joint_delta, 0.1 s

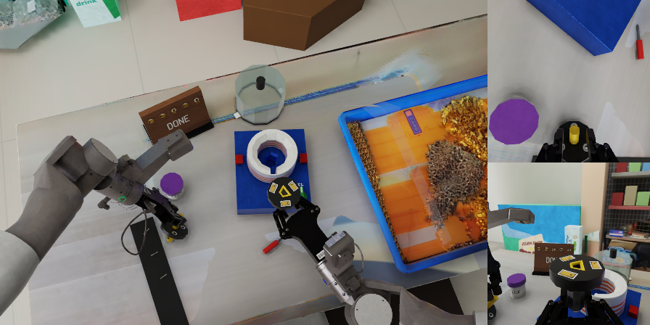R joints -9 52 -53 -118 17 -19 -44, 374 -120 146, 95 30 1, 30 -95 0, 20. L joints -89 29 115 -72 -64 41 -54, 432 87 60, -24 -41 -88, -89 -28 37, 29. Camera 160 26 985, 34 -11 -93, -31 -95 0

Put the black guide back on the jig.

R500500500500500500500480 L508494504512503488492501
